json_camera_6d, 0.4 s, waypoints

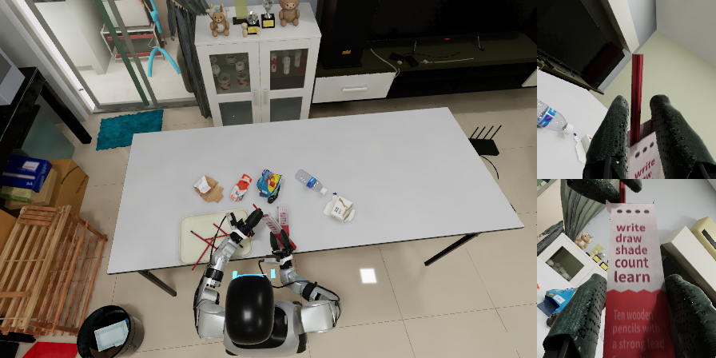R 35 209 1096, -25 -97 6, 74 -23 -64, 42. L -34 126 1062, 68 -73 4, 31 24 -92, 16. Camera 1185, 0 -54 -84
{"right": {"position": [0.035, 0.209, 1.096], "rotation": [-0.630, 0.112, -0.768, 0.735, -0.233, -0.637], "gripper": 0.042}, "left": {"position": [-0.034, 0.126, 1.062], "rotation": [-0.669, -0.637, -0.384, 0.305, 0.236, -0.923], "gripper": 0.016}}

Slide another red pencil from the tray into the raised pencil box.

{"right": {"position": [0.035, 0.209, 1.096], "rotation": [-0.632, 0.116, -0.767, 0.733, -0.234, -0.639], "gripper": 0.000}, "left": {"position": [-0.031, 0.130, 1.063], "rotation": [-0.669, -0.633, -0.390, 0.306, 0.243, -0.920], "gripper": 0.034}}
